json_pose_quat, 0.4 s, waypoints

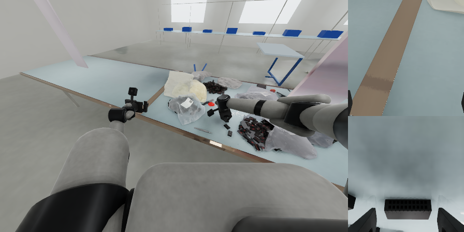R 543 -315 22, -7 -45 -89, 99 -13 -1, 50. L 580 281 125, 88 -15 -44, -17 -99 0, 89. Base. Camera 62 58 534, 70 0 -71, 0 -100 0
{"right": {"position": [0.543, -0.315, 0.022], "rotation": [0.149, 0.731, 0.642, -0.178], "gripper": 0.050}, "left": {"position": [0.580, 0.281, 0.125], "rotation": [0.045, 0.847, -0.072, 0.525], "gripper": 0.089}, "base": [0.000, 0.000, 0.000]}

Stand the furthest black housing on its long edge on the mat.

{"right": {"position": [0.543, -0.315, 0.015], "rotation": [0.148, 0.732, 0.641, -0.176]}, "base": [0.000, 0.000, 0.001]}
